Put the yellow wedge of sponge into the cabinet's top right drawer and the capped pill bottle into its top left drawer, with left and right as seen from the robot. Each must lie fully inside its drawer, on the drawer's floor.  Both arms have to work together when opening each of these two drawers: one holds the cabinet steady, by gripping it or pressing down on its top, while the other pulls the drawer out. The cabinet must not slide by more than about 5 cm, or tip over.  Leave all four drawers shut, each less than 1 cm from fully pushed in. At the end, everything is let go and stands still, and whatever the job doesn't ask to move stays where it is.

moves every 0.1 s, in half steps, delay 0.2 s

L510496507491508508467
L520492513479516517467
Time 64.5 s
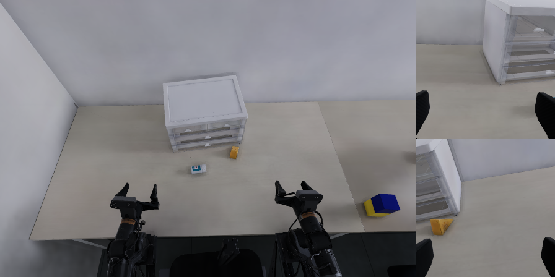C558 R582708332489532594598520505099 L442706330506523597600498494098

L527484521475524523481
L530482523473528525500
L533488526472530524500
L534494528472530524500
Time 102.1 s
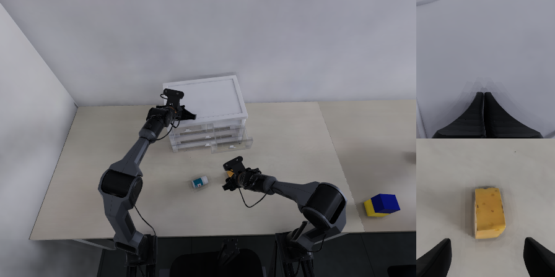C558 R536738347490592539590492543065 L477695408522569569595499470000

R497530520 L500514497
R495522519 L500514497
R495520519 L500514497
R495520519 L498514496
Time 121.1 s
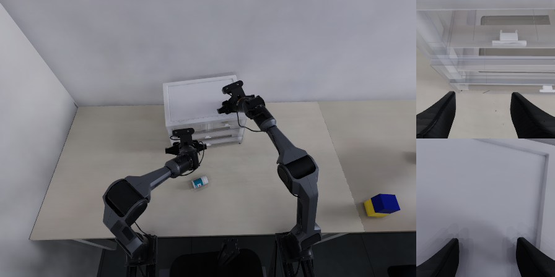C558 R528694417471570565590498543051 L478716379482570569598509517050

R485534481488498503500 L537450514512508484500
R489532484487500500500 L533452513513508487500
R494530488488500499500 L523464510509504489500
R496528489490500497500 L511478506505502494500
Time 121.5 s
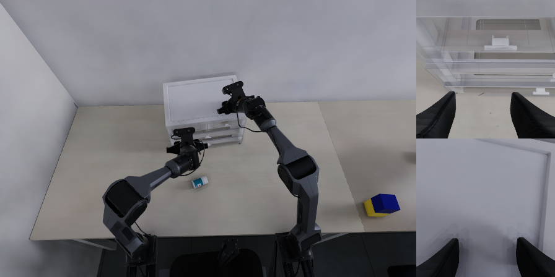C558 R527694417470570565591500542051 L481714380485569571599506515050

R496526489492498497500 L503490502
R494524491492498497500
R496522492492498497500
R496522492492498497500
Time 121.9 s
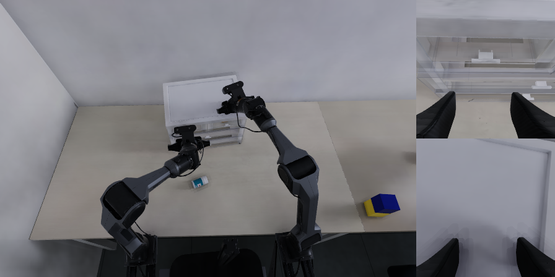C558 R527694417470570565591501542051 L483711381489567573599502514050

R496520492494498498500
R496520492494498498500
R496520492494498498500
R496520492494498498500
R496520492494498498500
R496520492494498498500
R496520492494498498500
R496520492494498498500
R496520492494498498500
R496520492494498498500 L498502516
R496520492494498498500 L497502530
R496520492494498498500 L499504537
R496520492494500498500 L497508528
R496520492494500498500 L497512523
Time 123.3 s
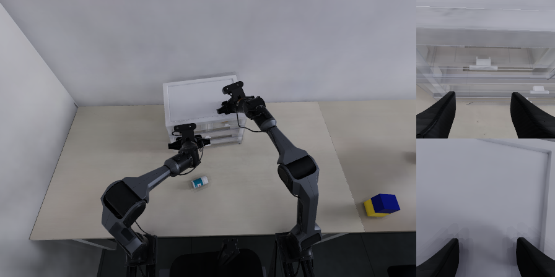C558 R527694417470570565591501542051 L483710383489567574599501514050

R496520492494498498500 L497510523
R496520492494498498500 L497510523
R498520493494498498500 L497510523
R498520493494500498500 L499510522
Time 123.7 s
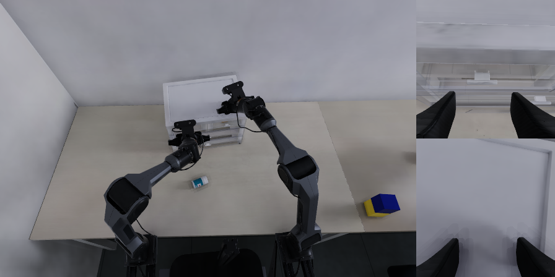C558 R527694417470570565591501542051 L483710387489567574599501514050

R498520493494500498500 L499510522
R498520493494500498500 L498510519
R498520493494498498500 L497510513
R498520493494498498500 L497510508
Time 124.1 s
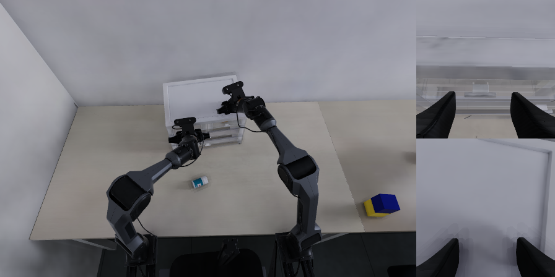C558 R527694417469570565591501542051 L483710390489567573599501514050

R498520493494498498500 L499508504
R498520493494500498500 L499508504
R498520493494500498500 L499508504
R498520493494500498500 L499508504
R498520493494498498500 L498508503
R498520493494498498500 L499504502
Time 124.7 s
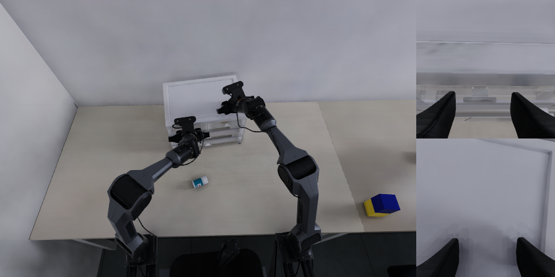C558 R527694417469570564591501542051 L483711391489567573599501514050

R498520493494500498500
R498520493494500498500
R498520493494500498500
R498520493494500498500
R498520493494500498500
R498520493494500498500 L499502502500500500460
R498520493494500498500 L499500502500500500460
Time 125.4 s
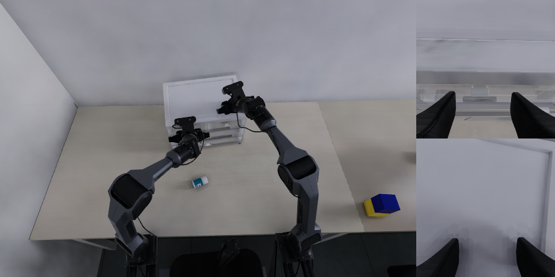C558 R527694417469570564591501542051 L483711391489568573599501514050

R499520494494500498500 L500500500500500500463
R499520494494500498500 L504498501503502500472
R499518494494500498500 L504498501503502500472
R499520494494500498500 L506498499501502498472
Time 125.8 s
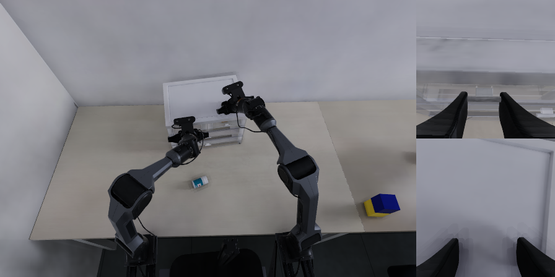C558 R527694417469570564591501542051 L482712391488568572599502515029

R499520494494500498500 L507500480
R499520494494500498500 L510500464
R499520494494500498500 L510502437
R499520494494500498500 L512502419
R499520494494500498500 L514502410
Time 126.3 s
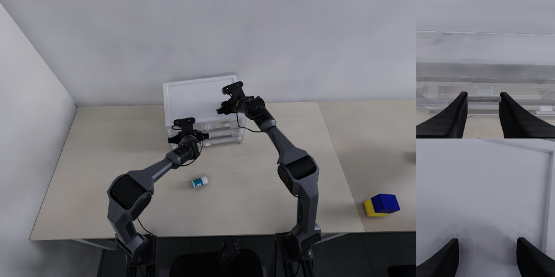C558 R527694417469570564591501542051 L482712389489567573599501514029

R499518494494500498500 L513502417
R499520494494500498500 L510500427
R499518494494500498500 L508500450
R499518494494500498500 L506500456
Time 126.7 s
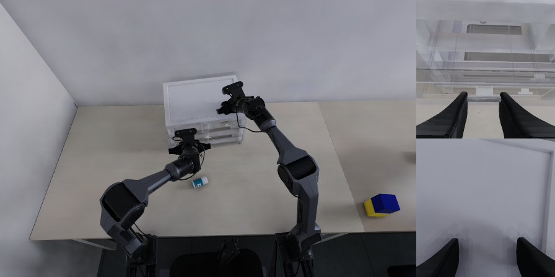C558 R527694417469570564591501542051 L484712377489567573599501514028

R499520494494500498500 L506500459
R499520494494500498500 L506500459
R499520494494500498500 L505500464
R499520494494500498500 L504500468
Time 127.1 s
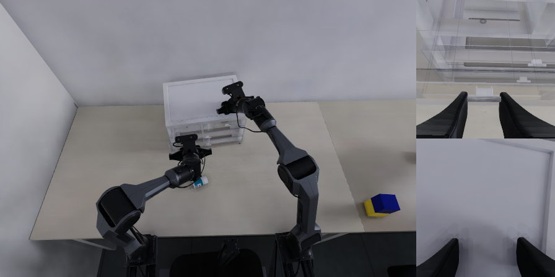C558 R527694417469570564591501542051 L485712371489567573599501514028

R499520494494500498500 L503500470
R499518494494500498500 L503500470
R499520494494500498500 L503500470
R499520494494500498500 L502500474
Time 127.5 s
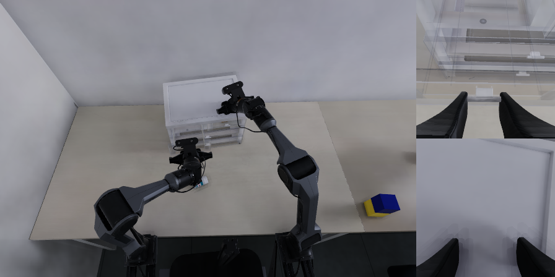C558 R527694417469570564591501542051 L485712368489567574599501514028

R499520494494500498500 L503500480
R499520494494500498500 L501498486
R499518494494500498500 L501498488
R499520494494500498500 L501498488
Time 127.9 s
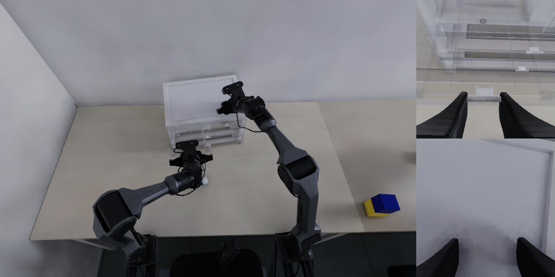C558 R527694417469570564591501542051 L486712366489567574599501514028

R499520494494500498500 L501498488
R499518494494500498500 L501500488
R499520494494500498500 L500498493
R499520494494500498500
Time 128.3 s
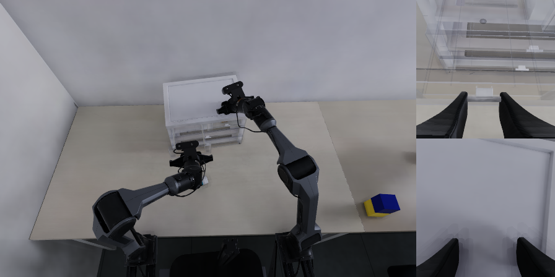C558 R527694417469570564591501542051 L486712365489567574599501514028

R499520494494500498500
R499520494494500498500
R499518494494500498500
R499520494494500498500
R499520494494500498500
R499518494494500498500 L500500500499500502538
R499520494494500498500 L500500500499500502538
R499520494494500498500 L499500502500500500531
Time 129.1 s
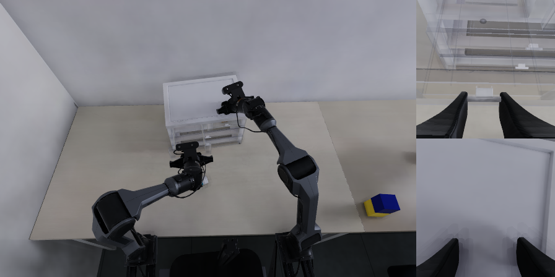C558 R527694417469570564591501542051 L486712364489567573599501514031

R499520494494500498500 L496500505501498498511
R499518494494500498500 L496500505
R499518494494500498500 L495500504
R499520494494500498500 L495500504
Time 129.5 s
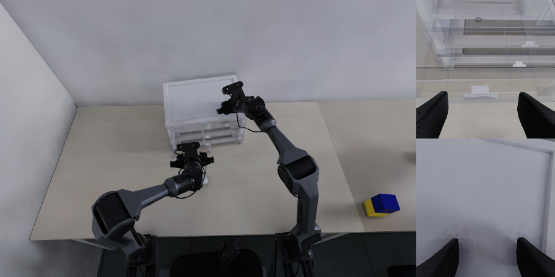C558 R527694417469570564591501542051 L487712363490567573599502512064

R499520494494500498500 L501498473
R499520494494500498500 L505494444499500502500
R499520494494500498500 L503496447
R499520494494500498500 L499514459495512506500
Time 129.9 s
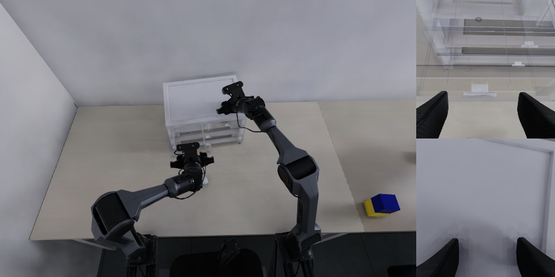C558 R527694417469570564591501542051 L488711362491567574599500512064

R499520494494500498500 L496534472491524508500
R499520494494500498500 L499546474488538509500
R499520494494500498500 L507550478487546510500
R499518494494500498500 L507548480488548509500
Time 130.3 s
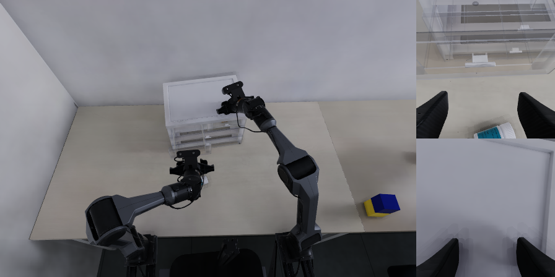C558 R527694417469570564591501542051 L488713355495569573600502505064

R499520494494500498500 L509546479488548509500
R499520494494500498500 L505544476488548509500
R499520494494500498500 L507544475487550510500
R499520494494500498500 L508544473487550510500
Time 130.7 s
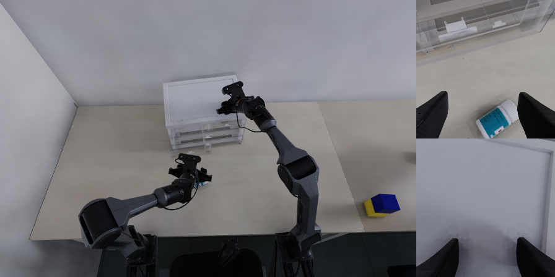C558 R527694417469570564591501542051 L489720352510574567598505479064

R499518494494500498500 L508542473487548507500
R499520494494500498500 L507540475487548507500
R499520494494500498500 L505540476487548507500
R499518494494500498500 L506538479487548507500
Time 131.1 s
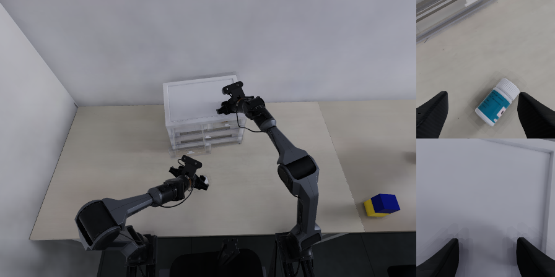C558 R527694417469570564591501542051 L490727348523579556588508453064

R499520494494500498500 L507540480487548507500
R499520494494500498500 L505538484487542507500
R499518494494500498500 L506532489489534504500
R499520494494500498500 L505532494489536504500
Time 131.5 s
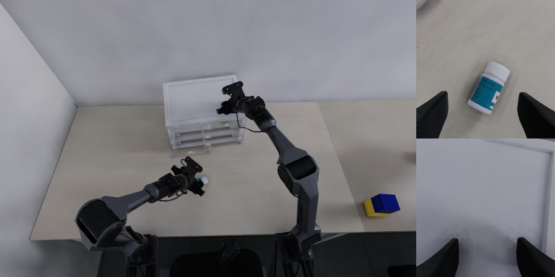C558 R527694417469570564591501542051 L491732345533584543573506432064

R499520494494500498500 L504530498488536506500
R499520494494500498500 L503530500488538506500
R499520494494500498500 L504524498489532504500
R499520494494500498500 L504522501488526503500
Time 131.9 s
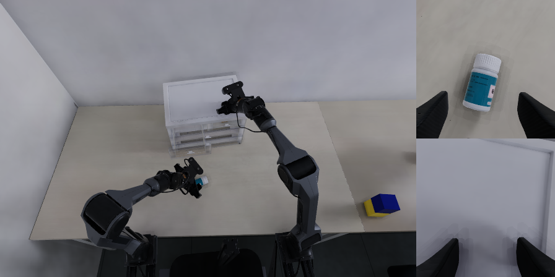C558 R527694417469570564591501542051 L491737344538587531557504418064

R499520494494500498500 L504520501488524503500
R499518494494500498500 L503520502489524504500
R499520494494500498500 L502520501489524504500
R499520494494500498500 L501516498490516503500
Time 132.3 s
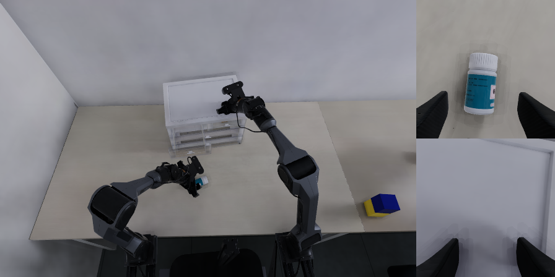C558 R527694417469570564591501542051 L491739345540589521544502410064

R499520494494500498500 L502510497493508500500
R499520494494500498500 L502508494493504500500
R499520494494500498500 L502506494
R499518494494500498500 L502506494
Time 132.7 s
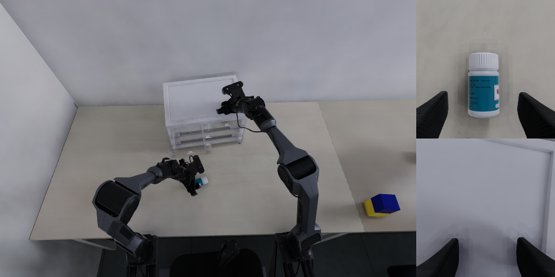C558 R527694417469570564591501542051 L491741346540590516536500407064

R499520494494500498500 L502506494
R499518494494500498500 L501504496
R499520494494500498500
R499518494494500498500
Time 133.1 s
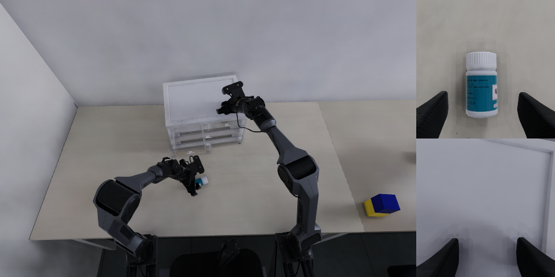C558 R527694417469570564591501542051 L491742345540591514536499407064

R499520494494500498500
R499520494494500498500
R499520494494500498500
R499518494494500498500
R499520494494500498500 L506516502
R499520494494500498500 L509530504500498500500
R499520494494500498500 L511536506
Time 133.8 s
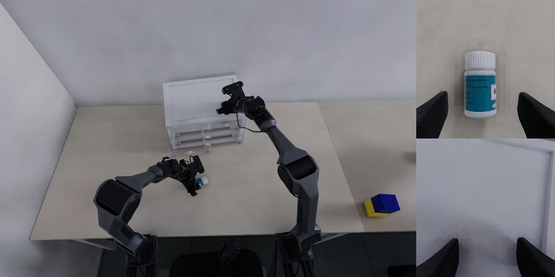C558 R527694417469570564591501542051 L491742345540591513536498407064

R499518494494500498500 L507524508
R499520494494500498500 L506520505
R499520494494500498500 L505520504
R499518494494500498500 L506522502
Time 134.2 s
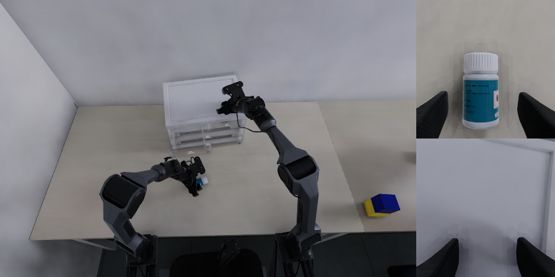C558 R527694417469570564591501542051 L492746346540591512537496407064

R499520494494500498500 L506522502
R499520494494500498500 L506520502504498501500
R499520494494500498500 L503520502
R499518494494500498500 L502518501
